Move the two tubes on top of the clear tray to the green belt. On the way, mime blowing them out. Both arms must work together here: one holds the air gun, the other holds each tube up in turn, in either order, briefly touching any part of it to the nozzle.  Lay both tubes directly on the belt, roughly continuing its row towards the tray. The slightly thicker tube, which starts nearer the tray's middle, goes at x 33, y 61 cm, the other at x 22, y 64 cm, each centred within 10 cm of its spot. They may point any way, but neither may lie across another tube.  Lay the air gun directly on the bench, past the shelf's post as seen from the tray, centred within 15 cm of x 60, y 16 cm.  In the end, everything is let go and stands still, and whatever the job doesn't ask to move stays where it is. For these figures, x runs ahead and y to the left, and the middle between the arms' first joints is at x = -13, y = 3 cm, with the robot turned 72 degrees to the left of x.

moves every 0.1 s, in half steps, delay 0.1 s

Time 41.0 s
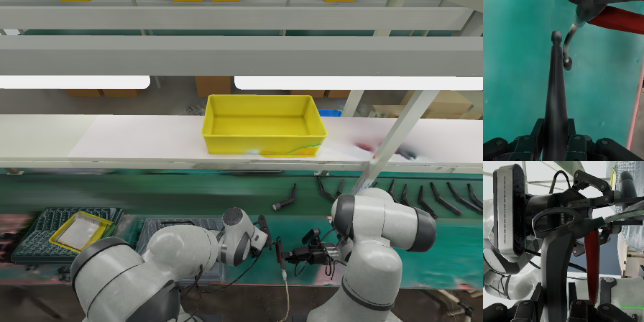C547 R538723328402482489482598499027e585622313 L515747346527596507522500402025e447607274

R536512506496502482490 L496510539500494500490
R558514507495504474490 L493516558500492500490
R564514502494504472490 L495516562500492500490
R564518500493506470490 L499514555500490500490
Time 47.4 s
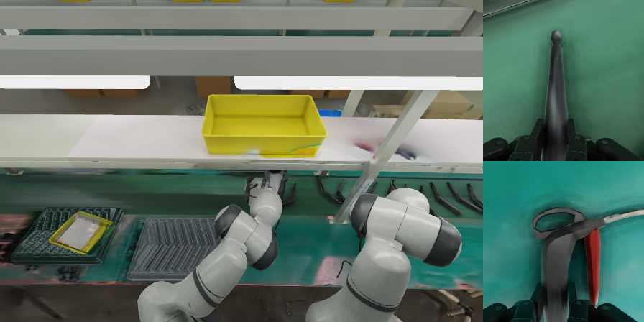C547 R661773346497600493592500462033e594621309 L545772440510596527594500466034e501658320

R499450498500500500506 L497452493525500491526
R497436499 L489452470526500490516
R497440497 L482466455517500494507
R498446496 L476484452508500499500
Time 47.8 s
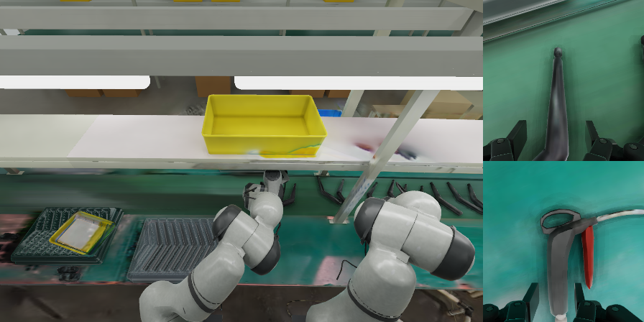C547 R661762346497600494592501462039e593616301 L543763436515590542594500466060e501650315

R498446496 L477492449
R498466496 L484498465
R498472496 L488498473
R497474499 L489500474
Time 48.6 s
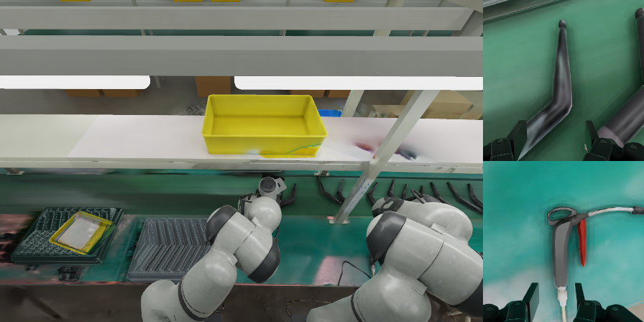C547 R661749346497600494592500462039e592611288 L538762425515589542594500466060e498640309

R498484501
R499484498
R499486498
R497486499
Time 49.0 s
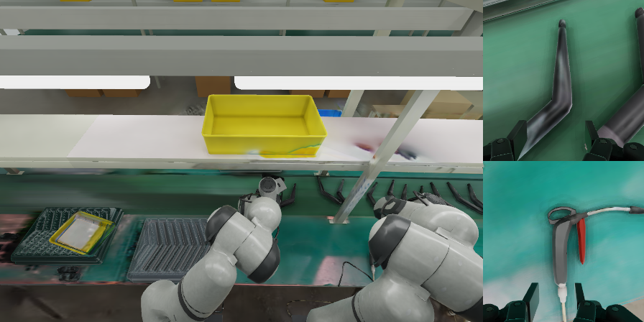C547 R661745346497600494592500462039e592611285 L538762425515589542594500466060e498640309

R499486498
R499492498
hold
hold
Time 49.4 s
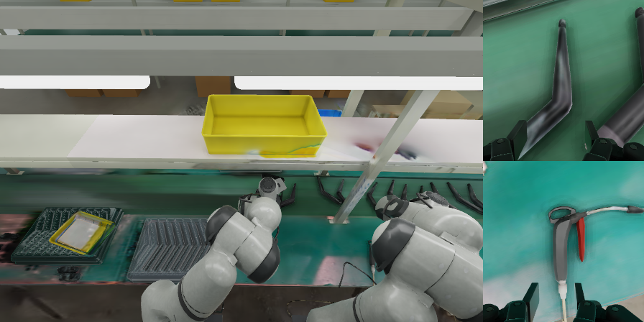C547 R661743346497600494592500462039e592610283 L538762424515589542594500466060e498640309

hold
hold
hold
hold
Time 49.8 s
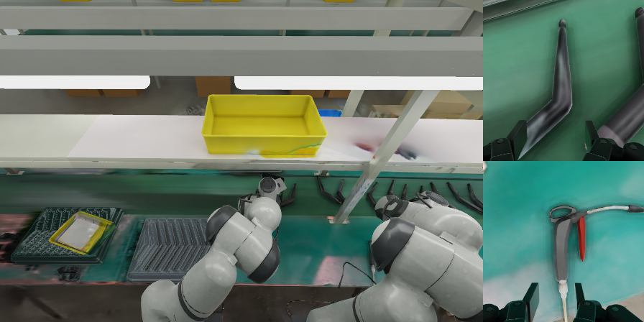C547 R661744346497600493592500462039e592610284 L538762424515589542594500466060e498640309

hold
hold
hold
hold
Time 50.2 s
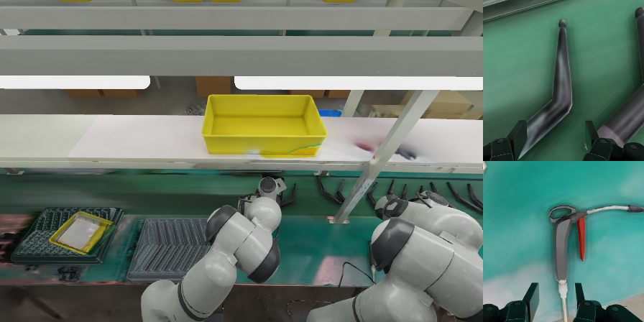C547 R661744346497600493592500462039e592610284 L538762424515589542594500466060e498640309

hold
hold
hold
hold
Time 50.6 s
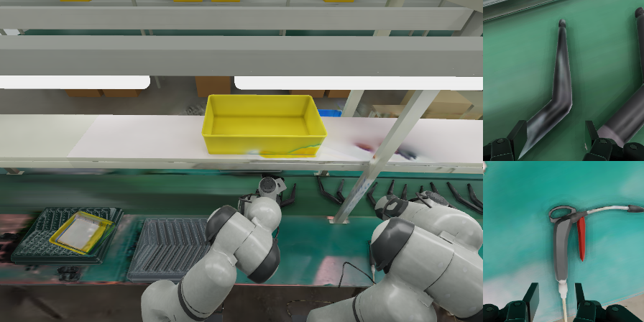C547 R661744346497600493592500462039e592610284 L538762424515589542594500466060e498640309

hold
hold
hold
hold
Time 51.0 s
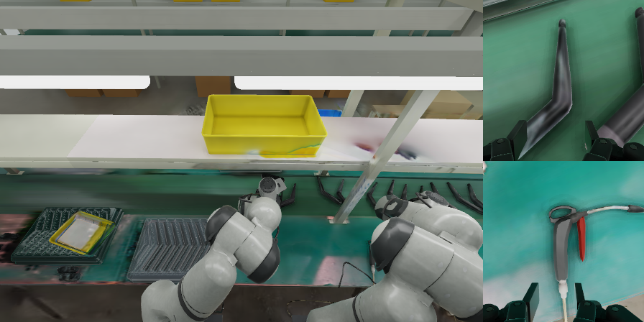C547 R661744346497600493592500462039e592610284 L538762424515589542594500466060e498640309

done
